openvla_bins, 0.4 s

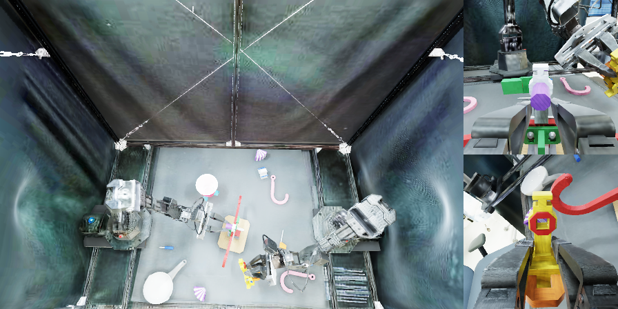R 58 447 1007, -94 26 22, 10 -42 90, 18. L -18 299 1084, 97 23 -8, -25 87 -42, 19. Camera 1240, 1 -44 -90

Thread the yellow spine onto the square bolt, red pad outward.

139 94 144 175 116 157 0 129 128 128 128 128 128 27
